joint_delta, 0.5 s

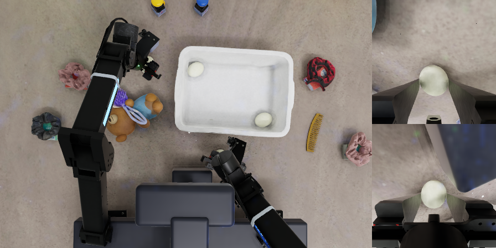R joints 35 88 26 -12 2 59, 207 -115 22, 26 11 -96, 38 90 21, 47. L joints -10 149 121 -51 11 27, 529 142 23, 17 -22 -96, 60 80 -7, 48. Camera 304 16 853, 2 -1 -100, 1 -100 2

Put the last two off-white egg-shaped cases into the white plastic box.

R493451518432498497471 L500482506473500503470
